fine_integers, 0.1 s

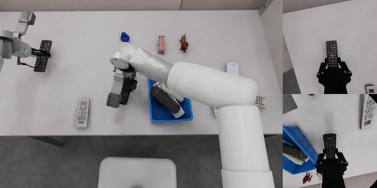R 483 19 68, -1 0 -100, 29 96 0, 44. L 643 384 76, 41 -4 -91, -9 -100 0, 46. Camera 148 -5 849, 36 -5 -93, -4 -100 3
48269,1861,6839,-4643,-30990,-29,4436,64332,38401,7578,30517,-1462,6589,4588

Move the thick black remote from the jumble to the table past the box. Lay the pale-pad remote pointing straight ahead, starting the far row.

48264,1849,6835,-4638,-30994,-26,0,64811,39390,6618,30581,-465,6751,72
